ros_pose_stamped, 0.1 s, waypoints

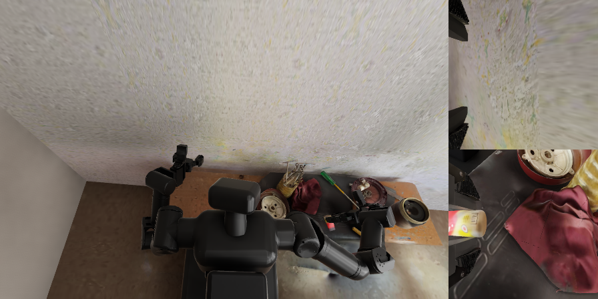R 196 -536 64, 13 62 -77, 42 -74 -53, 37. L 484 226 238, 81 -14 -57, -16 -99 2, 82. Camera -175 32 1387, 51 1 -86, 2 -100 0
right_pose: {position: {x: 0.1964, y: -0.5356, z: 0.0644}, orientation: {x: -0.923, y: -0.183, z: -0.132, w: 0.312}}
right_gripper: {position: 0.0368}
left_pose: {position: {x: 0.4842, y: 0.2256, z: 0.2378}, orientation: {x: 0.884, y: -0.065, z: 0.461, w: 0.044}}
left_gripper: {position: 0.0824}

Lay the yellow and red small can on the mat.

right_pose: {position: {x: 0.1964, y: -0.5338, z: 0.0321}, orientation: {x: -0.922, y: -0.188, z: -0.128, w: 0.313}}
right_gripper: {position: 0.0000}
